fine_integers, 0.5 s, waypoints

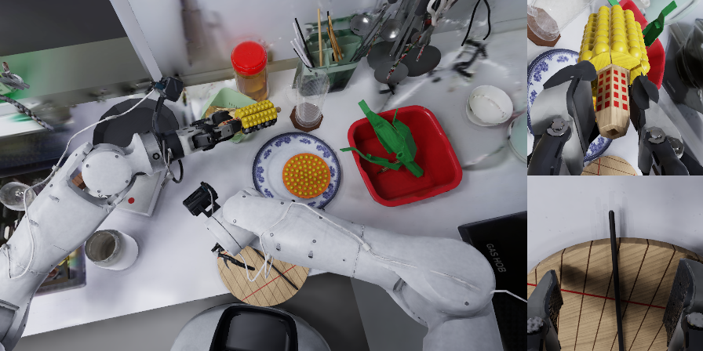R 349 79 19, 7 13 -99, 81 -59 -1, 76. L 529 107 211, 58 -79 -20, -43 -51 75, 22. Camera 218 -6 841, 32 5 -95, 16 -99 0
34884,7868,1868,-27233,-13885,-1900,7604,52928,10697,21106,18764,-584,9479,2166

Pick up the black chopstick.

34958,7882,1928,-27234,-13941,-1913,2264,52928,10687,21115,18768,-585,9474,0
